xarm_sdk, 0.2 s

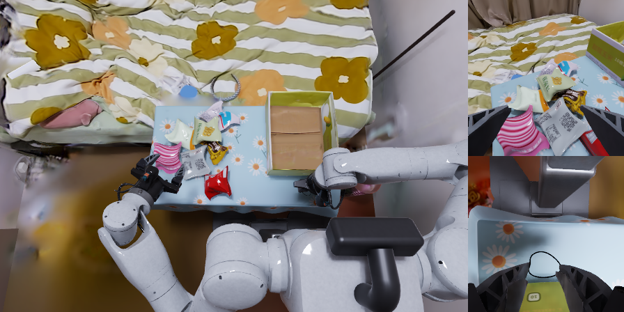R 195 -59 105, -12 9 -99, -1 100 9, 35. L 261 410 232, 75 -29 -59, -39 -92 -5, 79. Camera 80 203 1061, 24 0 -97, 1 -100 0
right.set_servo_cartesian([194.5, -59.5, 105.3, 174.9, -6.7, -179.1])
right.set_gripper_position(374)
left.set_servo_cartesian([261.5, 410.4, 232.5, -175.5, -54.0, -26.8])
left.set_gripper_position(850)

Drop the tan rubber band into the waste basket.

right.set_servo_cartesian([213.8, -105.2, 137.8, 172.5, -11.3, -185.3])
right.set_gripper_position(296)
